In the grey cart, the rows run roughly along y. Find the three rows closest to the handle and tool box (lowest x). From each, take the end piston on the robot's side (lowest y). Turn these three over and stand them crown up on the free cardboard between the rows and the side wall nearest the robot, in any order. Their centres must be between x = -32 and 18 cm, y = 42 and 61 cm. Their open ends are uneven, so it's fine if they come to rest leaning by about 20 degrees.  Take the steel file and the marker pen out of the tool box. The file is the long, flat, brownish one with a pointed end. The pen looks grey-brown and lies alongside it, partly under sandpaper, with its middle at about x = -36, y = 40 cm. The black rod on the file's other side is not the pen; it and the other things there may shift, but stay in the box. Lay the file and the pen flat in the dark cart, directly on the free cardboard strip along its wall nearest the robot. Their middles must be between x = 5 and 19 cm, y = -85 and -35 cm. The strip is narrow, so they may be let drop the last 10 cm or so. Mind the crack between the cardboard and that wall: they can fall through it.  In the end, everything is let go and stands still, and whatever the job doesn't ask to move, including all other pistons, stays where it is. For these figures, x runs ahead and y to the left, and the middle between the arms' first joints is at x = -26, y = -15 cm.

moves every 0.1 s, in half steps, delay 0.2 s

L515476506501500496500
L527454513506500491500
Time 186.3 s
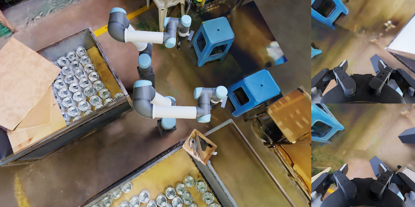C576 R554834466498600498463498407085 L606829333503600498465499406085

L551412524511498483500
L568378535515496478500
L583336550521494469500
L594304561525494465500
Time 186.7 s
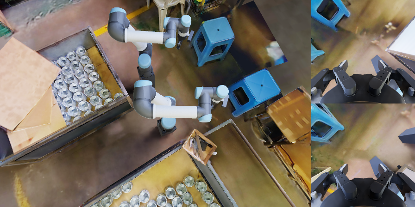C576 R554834466498600498463498407085 L610822335508600501465503406085

L596278572528490462500
L593262582531490459500
L581252588534486457500
L571248592536484458500
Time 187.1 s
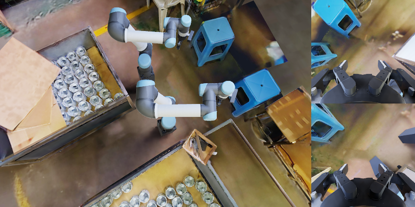C576 R554834466498600498463498407085 L620802341521597510468516406085

L556246599538482457500
L543244603540478458500
L526244609540476458500
L514242613542472459500
